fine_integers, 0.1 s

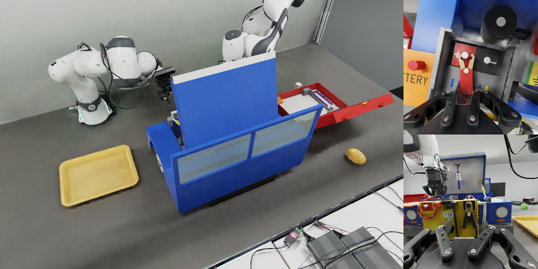R 227 -105 161, 100 5 -1, 5 -100 -4, 80. L 440 106 206, 11 3 -99, 25 -97 0, 31. Camera 1335 -459 1077, -64 29 -71, 41 91 0
22657,-10504,16074,-21869,-155,-21671,7952,43980,10649,20645,-30990,-3997,-1767,3070

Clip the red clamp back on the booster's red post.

22767,-11820,19882,-22361,-305,-20665,7976,43303,10645,20746,-30956,-4258,-1822,22
